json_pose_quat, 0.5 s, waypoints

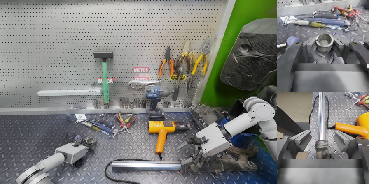R 428 -197 111, 1 62 -78, 100 -1 1, 60. L 564 269 28, 77 -21 -60, -27 -96 -1, 41. Base. Camera 103 -1 681, 83 0 -56, -1 -100 0
{"right": {"position": [0.428, -0.197, 0.111], "rotation": [0.230, -0.668, -0.667, -0.238], "gripper": 0.060}, "left": {"position": [0.564, 0.269, 0.028], "rotation": [0.056, 0.886, -0.122, 0.443], "gripper": 0.041}, "base": [0.000, 0.000, 0.000]}

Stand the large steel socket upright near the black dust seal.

{"right": {"position": [0.429, -0.197, 0.112], "rotation": [0.231, -0.666, -0.668, -0.238]}, "left": {"position": [0.564, 0.269, 0.022], "gripper": 0.027}}
